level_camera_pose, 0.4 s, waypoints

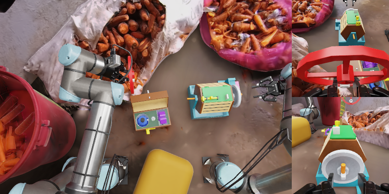R 600 1073 292, -88 47 -7, -8 1 100, 49. L -79 890 319, 58 81 4, 8 -1 -100, 33. Camera 1256, 1 97 24, 100 -1 0
R650768323412547493492501600049 L480723330558581504508499400033

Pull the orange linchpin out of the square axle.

R646770323412547493492501600032 L480723330558581504508499400000
